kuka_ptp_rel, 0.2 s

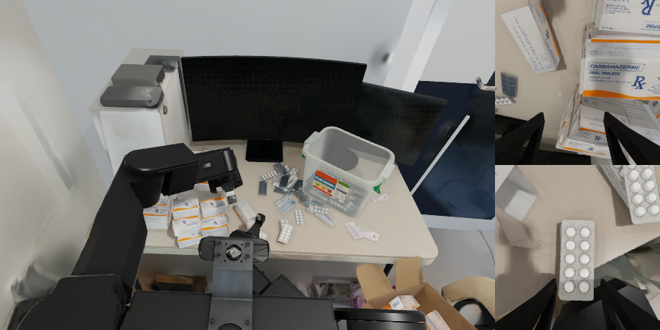R joints -22 -7 45 -72 -3 -72 69, 442 -36 24, 44 -23 -87, -45 -89 0, 46. L joints 81 -6 -106 52 -45 -58 31, 605 75 139, 25 3 -97, -34 94 -5, 64. Camera -124 -22 945, 73 2 -69, 4 -100 1

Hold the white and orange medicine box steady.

R: PTP_REL {A1 -0.04, A2 0.02, A3 0.17, A4 0.07, A5 0.19, A6 0.06, A7 0.00}
R: GRIP(39.9)
L: GRIP(63.1)
